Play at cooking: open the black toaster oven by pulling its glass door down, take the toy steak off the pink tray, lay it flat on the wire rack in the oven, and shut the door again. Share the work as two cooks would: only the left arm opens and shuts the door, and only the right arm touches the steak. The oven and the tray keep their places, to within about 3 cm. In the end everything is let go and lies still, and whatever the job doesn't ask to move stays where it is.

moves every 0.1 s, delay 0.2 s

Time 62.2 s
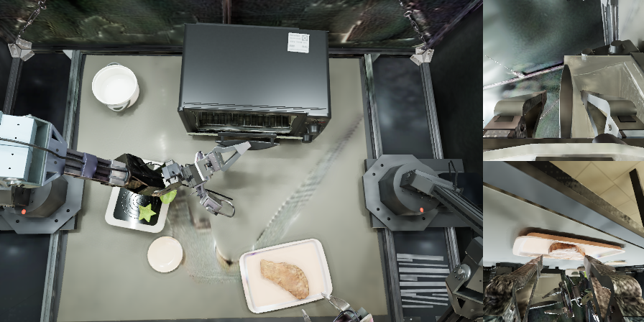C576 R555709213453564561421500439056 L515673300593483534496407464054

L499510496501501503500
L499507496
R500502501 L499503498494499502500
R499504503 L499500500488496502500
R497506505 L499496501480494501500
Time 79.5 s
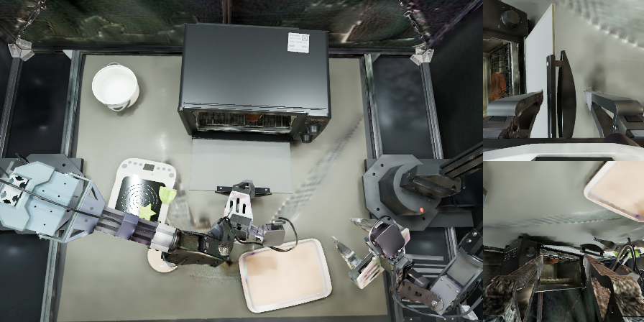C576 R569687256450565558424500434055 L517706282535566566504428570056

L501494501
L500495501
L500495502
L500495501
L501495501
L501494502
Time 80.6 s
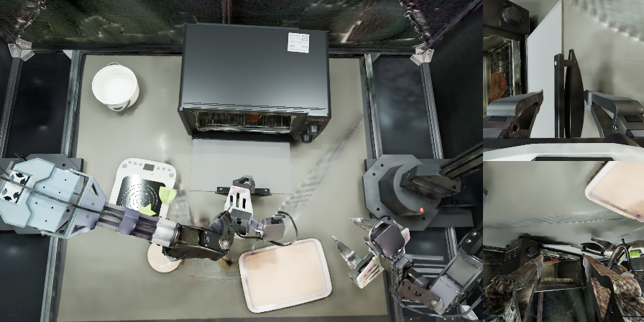C576 R569687256450564558424500435055 L517706283535566566503428570056

hold
hold
L500485501497502498500
L501470504494503497500
L501458511493504496500
L501452516492504496500
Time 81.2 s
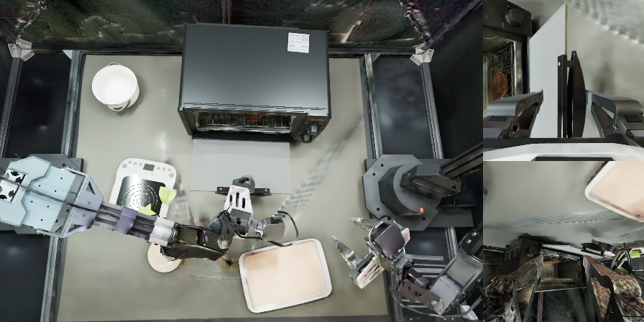C576 R569687256450564558424500435055 L517702283538568563503431572056

L501452523492504496500
L501454529491503495500
L501457533494504494500
L501459536497504494500
L501465540499504494500
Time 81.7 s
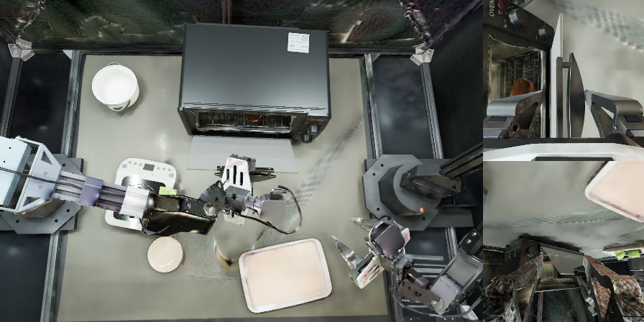C576 R569687256450564558424500435055 L518682292546572552503440580056

L502470541500504494500
L502478540501504494500
L502485537502504495500
L502491532503503497500
L502495529503503498500
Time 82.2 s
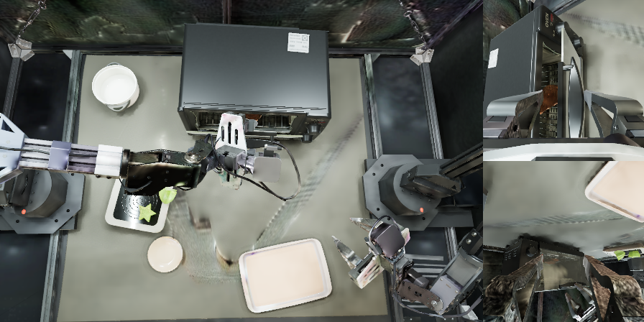C576 R569687256450564558424500435055 L518669308556566549502439580056

L501499525502502499500
L501500522
L501503514
L501503511
L500499499
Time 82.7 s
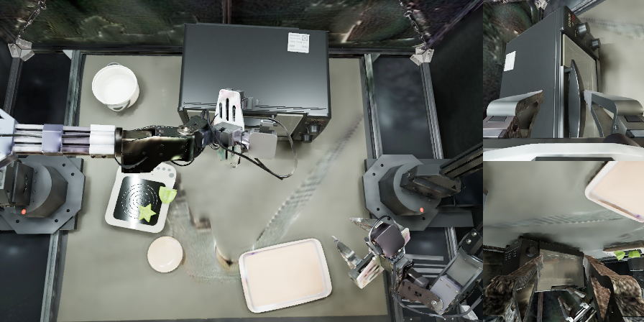C576 R569687256450564558424500435055 L519666315560564549503438578056

L499496487
L492491475
L486488465
L474489460
L464492464
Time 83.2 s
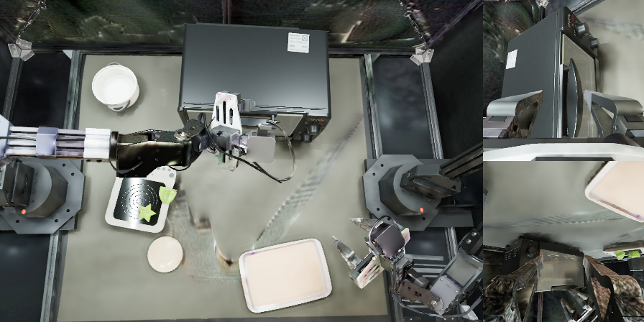C576 R569687256450564558424500435055 L516662310559564550501438578056

L467495472
L473498479
L485504489
L494506494
L500508498
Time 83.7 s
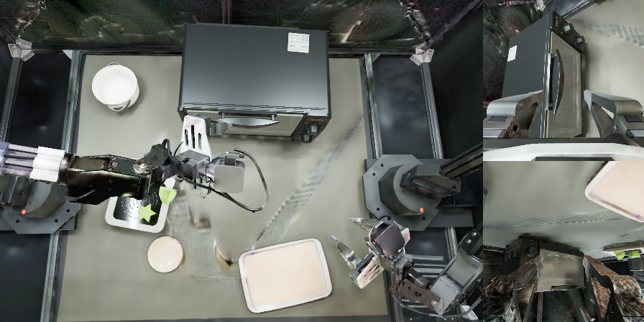C576 R569687256450564558424500435055 L503657298560563550501438578056

L502508499
L502508498
L502508498
L502508498
L502508498
L501505499
L501503499
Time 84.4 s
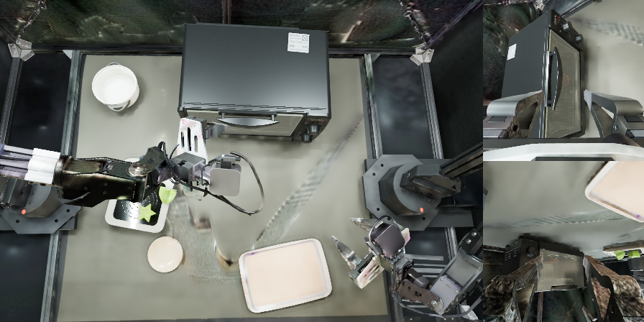C576 R569687256450564558424500435055 L503658298559564550502437578056

hold
hold
hold
hold
hold
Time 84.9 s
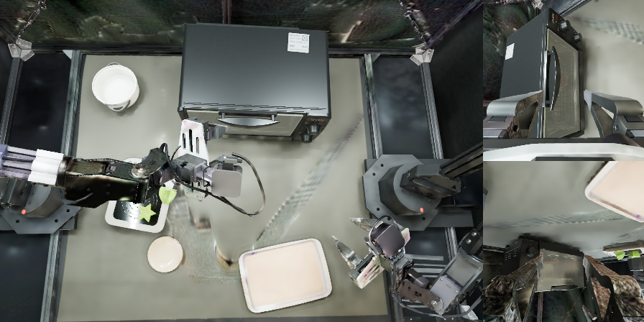C576 R569687256450564558424500435055 L503659298559564550502437578056

hold
hold
hold
hold
hold
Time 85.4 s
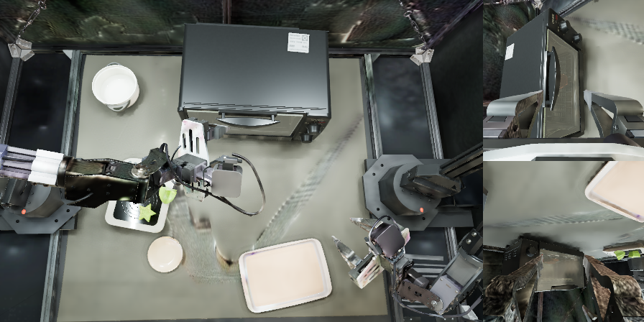C576 R569687256450564558424500435055 L503659298559564550502437578056

hold
hold
hold
hold
hold
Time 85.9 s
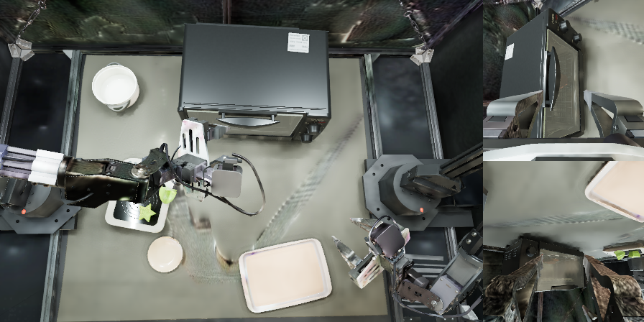C576 R569687256450564558424501435055 L503659298559564550502437578056

done
